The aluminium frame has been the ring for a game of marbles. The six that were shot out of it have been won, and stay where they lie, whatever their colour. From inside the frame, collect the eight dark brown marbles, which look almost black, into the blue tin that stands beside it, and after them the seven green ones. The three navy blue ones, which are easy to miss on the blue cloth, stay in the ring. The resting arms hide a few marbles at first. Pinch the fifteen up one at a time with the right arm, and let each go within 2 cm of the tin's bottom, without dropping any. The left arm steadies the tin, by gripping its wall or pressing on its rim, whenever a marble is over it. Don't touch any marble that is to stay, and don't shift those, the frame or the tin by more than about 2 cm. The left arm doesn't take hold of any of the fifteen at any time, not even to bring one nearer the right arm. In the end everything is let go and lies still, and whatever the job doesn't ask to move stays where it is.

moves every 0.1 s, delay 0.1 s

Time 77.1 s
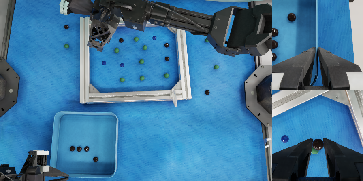C578 R478680332483598508535499594014 L455685224573569498499499400003

R499492460499497499490
R500495459498497498490
R501497461498498498490
R502499461497498498490
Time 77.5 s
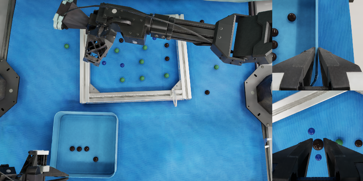C578 R476676318483598506532500595014 L455685224573569498499499400003

R501499462497497499490
R501501460497497499490
R501502461497497499490
R500504460497497498490
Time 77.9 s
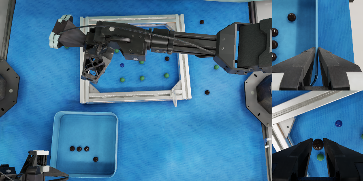C578 R475675304482598502529503596014 L455685224573569498499499400003

R500504460497496498490
R500505461497496499490
R498505461496496499490
R498506462496497499490
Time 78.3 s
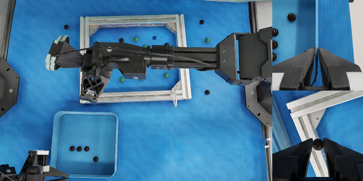C578 R474675288482598497524508597014 L455685224573569498499499400003

R498508462497497499490
R498513461497497498490
R498515460497497498490
R498519461498497498490
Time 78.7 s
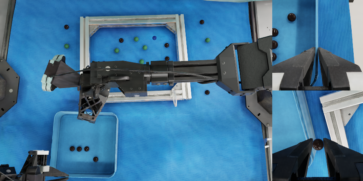C578 R473674274481598492521511597014 L455685224573569498499499400003

R499521461498497498490
R498522462498498498490
R497522462498498498490
R498525464
